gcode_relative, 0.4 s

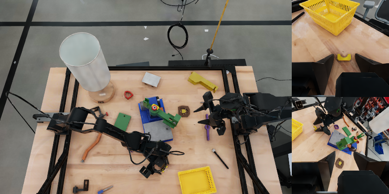R 4 -199 213, 1 75 -66, 77 41 49, 45. L -191 -56 16, -45 -54 -71, -76 65 -1, 52. Camera -271 15 1049, 40 1 -92, 1 -100 -1

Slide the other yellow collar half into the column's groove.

T1 G91 G1 X0.0 Y0.0 Z0.0 A0.0 B0.0 C0.0 S44.9
T2 G91 G1 X-2.5 Y-2.1 Z-1.0 A0.0 B0.0 C0.0 S53.1
